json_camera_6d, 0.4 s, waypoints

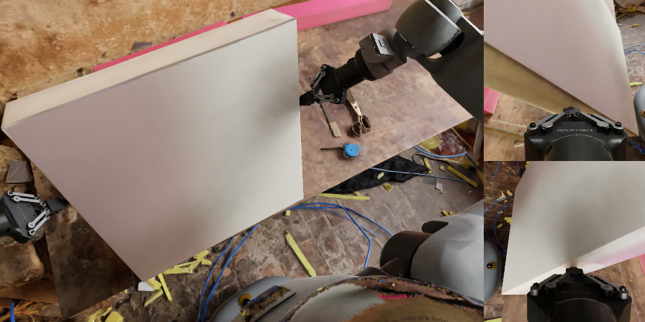R 129 -132 720, -65 32 68, -33 -94 13, 0. L -347 81 610, 37 -14 92, 52 85 -8, 0. Camera 946, 0 -45 -89
{"right": {"position": [0.129, -0.132, 0.720], "rotation": [-0.683, 0.139, -0.718, -0.326, -0.936, 0.130], "gripper": 0.000}, "left": {"position": [-0.347, 0.081, 0.610], "rotation": [0.766, -0.511, -0.390, 0.525, 0.848, -0.081], "gripper": 0.000}}

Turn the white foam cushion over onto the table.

{"right": {"position": [0.118, -0.122, 0.715], "rotation": [-0.654, 0.154, -0.741, -0.361, -0.924, 0.126], "gripper": 0.000}, "left": {"position": [-0.332, 0.080, 0.613], "rotation": [0.766, -0.489, -0.417, 0.501, 0.861, -0.089], "gripper": 0.000}}
